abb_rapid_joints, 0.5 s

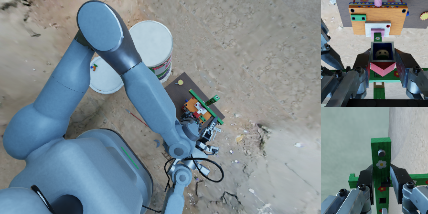R joints -77 57 7 119 111 17 0, 500 -116 450, 96 30 -1, 0 -2 -100, 22. L joints -46 -79 82 -111 14 17 74, 438 -46 449, 49 3 -87, -5 100 1, 30. Camera 274 3 1205, 9 11 -99, 77 -64 0
T_ROB_R: MoveAbsJ [-77.1,57.3,6.7,118.8,110.5,16.6,-0.1], vmax, fine, tool0;
T_ROB_R: g_MoveTo 21.9;
T_ROB_L: MoveAbsJ [-45.9,-78.9,82.0,-111.4,14.0,16.9,74.3], vmax, fine, tool0;
T_ROB_L: g_MoveTo 29.7;

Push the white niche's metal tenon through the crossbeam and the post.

T_ROB_R: g_MoveTo 0.0;
T_ROB_L: MoveAbsJ [-47.7,-79.0,83.6,-111.3,12.6,16.2,71.3], vmax, fine, tool0;
T_ROB_L: g_MoveTo 0.4;
